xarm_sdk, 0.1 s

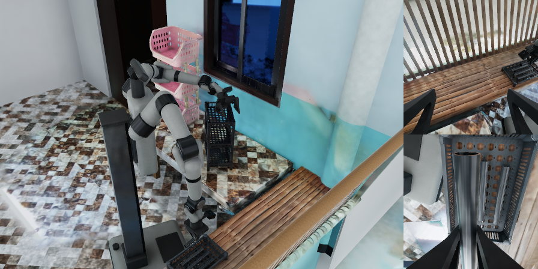R 99 -407 153, -1 4 -100, 37 -93 -4, 16. L 456 -17 527, 1 -93 -38, -100 1 -5, 81. Camera -291 -1429 1482, 31 76 -56, 93 -38 0
right.set_servo_cartesian([98.8, -406.9, 153.4, -177.9, -0.2, 21.5])
right.set_gripper_position(153)
left.set_servo_cartesian([456.0, -17.1, 527.4, -172.6, -67.5, -97.4])
left.set_gripper_position(764)

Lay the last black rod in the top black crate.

right.set_servo_cartesian([55.8, -430.4, 157.7, -179.8, 5.3, 19.9])
right.set_gripper_position(0)
left.set_servo_cartesian([456.1, -17.0, 527.4, -172.6, -67.5, -97.3])
left.set_gripper_position(775)
